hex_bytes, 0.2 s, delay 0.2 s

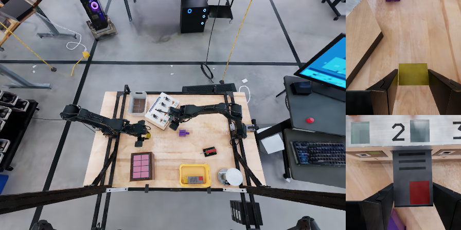R 25 979 386, -30 94 16, 49 0 87, 44. L -171 977 269, 60 80 -1, -2 0 -100, 35. Camera 1054, 0 91 40, 100 0 0

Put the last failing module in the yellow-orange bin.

7687FC7D2800800800A0F800800800800800800BDD
